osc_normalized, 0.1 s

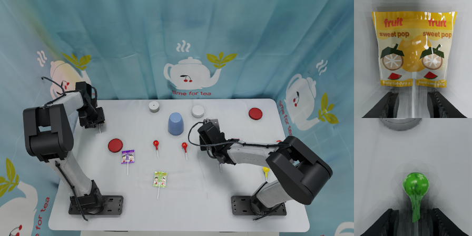R 288 -136 31, 65 8 -75, 14 -99 1, 24. L 352 374 20, 9 3 -100, 32 -95 0, 24. Camera -106 -8 874, 50 1 -87, 0 -100 -1

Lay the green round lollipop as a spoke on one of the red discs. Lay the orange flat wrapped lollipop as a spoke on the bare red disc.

[-0.002, 0.001, -0.001, 0.000, 0.000, 0.000, 0.43, 0.002, -0.003, 0.001, 0.000, 0.000, 0.000, 0.42]
